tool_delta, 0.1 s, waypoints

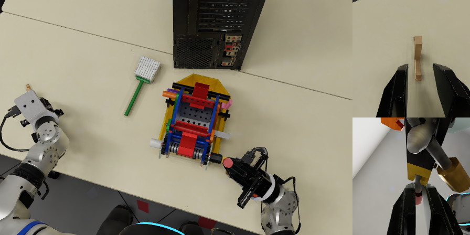R 102 706 148, -72 -60 35, -58 26 -77, 7. L -361 895 344, -49 50 72, 82 0 57, 27. Camera 942, 0 95 32, 100 0 0

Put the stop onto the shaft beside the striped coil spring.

R500500500500500500493 L501501506500501501499
